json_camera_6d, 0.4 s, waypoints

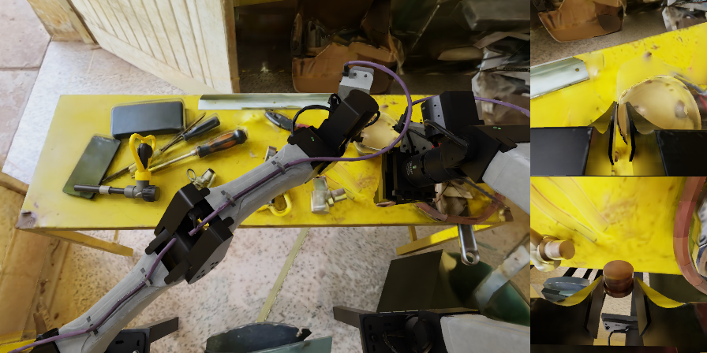R 256 44 579, -16 19 97, 99 9 14, 39. L 211 -141 669, 46 -58 67, 89 29 -36, 11. Camera 613, 3 -38 -92
{"right": {"position": [0.256, 0.044, 0.579], "rotation": [0.059, -0.978, 0.201, 0.986, 0.089, 0.141], "gripper": 0.039}, "left": {"position": [0.211, -0.141, 0.669], "rotation": [-0.017, -0.762, -0.648, 0.886, 0.288, -0.362], "gripper": 0.011}}

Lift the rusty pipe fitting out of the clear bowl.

{"right": {"position": [0.250, 0.048, 0.619], "rotation": [0.066, -0.984, 0.167, 0.988, 0.088, 0.128], "gripper": 0.000}, "left": {"position": [0.211, -0.141, 0.668], "rotation": [-0.015, -0.762, -0.647, 0.887, 0.289, -0.361], "gripper": 0.000}}
